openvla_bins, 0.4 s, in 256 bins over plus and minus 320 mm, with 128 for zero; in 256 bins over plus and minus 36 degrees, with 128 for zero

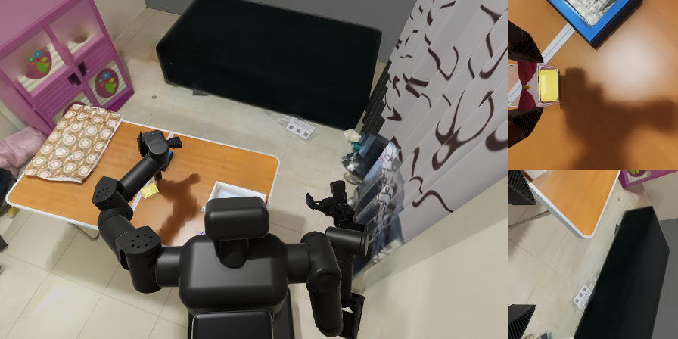R 274 85 1233, -22 -38 90, 97 -22 14, 108. L -453 23 1364, -18 59 78, 53 73 -43, 55. Camera 1293, 2 -52 -85

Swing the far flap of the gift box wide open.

128 128 128 128 128 128 255 132 128 131 104 96 148 103
